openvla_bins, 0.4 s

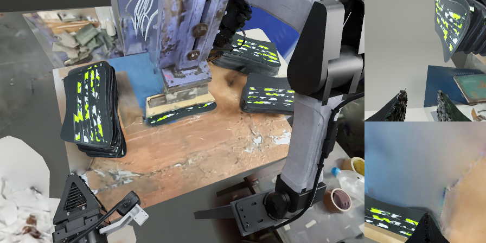R 53 -178 651, -45 47 76, 80 -17 58, 0. L -189 111 390, -39 -82 43, -10 50 86, 30. Camera 574, 14 -41 -90

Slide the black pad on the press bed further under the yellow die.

180 130 92 146 152 135 53 128 128 128 128 128 128 81
